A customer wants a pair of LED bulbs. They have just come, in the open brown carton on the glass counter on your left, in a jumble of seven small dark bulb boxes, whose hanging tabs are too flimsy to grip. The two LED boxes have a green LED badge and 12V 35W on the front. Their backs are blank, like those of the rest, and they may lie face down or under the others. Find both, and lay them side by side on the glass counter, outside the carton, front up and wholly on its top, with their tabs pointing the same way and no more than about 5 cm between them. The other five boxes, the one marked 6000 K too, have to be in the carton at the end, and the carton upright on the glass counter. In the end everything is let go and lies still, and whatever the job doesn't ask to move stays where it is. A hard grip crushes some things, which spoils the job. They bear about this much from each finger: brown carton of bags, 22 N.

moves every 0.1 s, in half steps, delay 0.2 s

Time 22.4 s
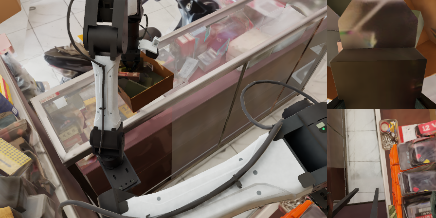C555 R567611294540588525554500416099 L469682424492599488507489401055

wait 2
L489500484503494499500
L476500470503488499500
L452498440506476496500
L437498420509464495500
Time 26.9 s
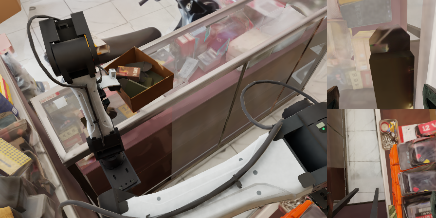C555 R567611294540588525554500416099 L441696393503600501551499414088

L587478606489540515492
L589506606486542518492
L584512613489544519492
L576506616493544521500
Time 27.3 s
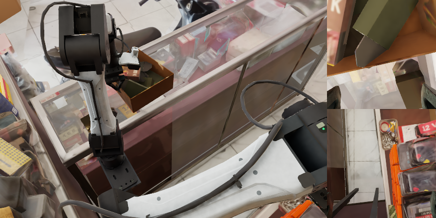C555 R567611294540588525554500416099 L460686414500600498523498403081

L551510594494538519500
L531520570495532517500
L499526528494520515500
L479526504494510513500
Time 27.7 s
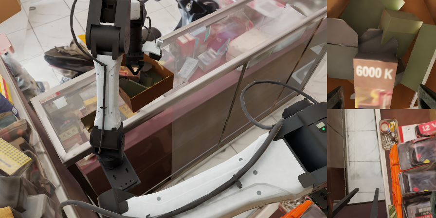C555 R567611294540588525554500416099 L473688430494600496504496400077

L472516490493506510500
L471510485493502510500
L476508485494502508500
L480508487494500508500
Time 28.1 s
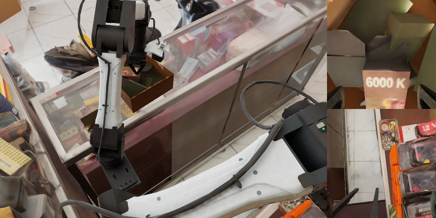C555 R567611294540588525554500416099 L474691433491599494497494400077

L480508485494500508500
L480508487495500507500
L480508487495500507500
L480508487495500507500
L482508486495500507500
L484508487496500505500
L491506492
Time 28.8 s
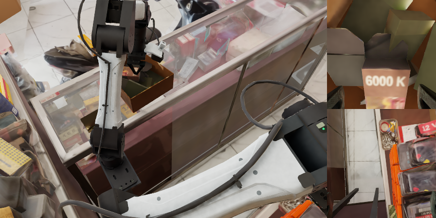C555 R567611294540588525554500416099 L473691432489599493497493400077

L495502496
hold
hold
hold
